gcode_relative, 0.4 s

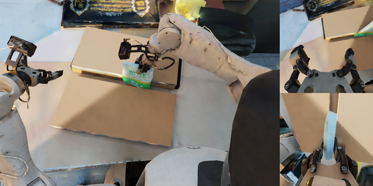R 484 98 191, -6 33 -94, 97 -18 -13, 27. L 457 454 268, 77 -28 -58, -36 -93 -3, 120. Camera 100 194 868, 37 -13 -92, -6 -99 11

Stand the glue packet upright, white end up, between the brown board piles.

T1 G91 G1 X0.8 Y-0.8 Z-1.9 A0.0 B0.0 C0.0 S0.0
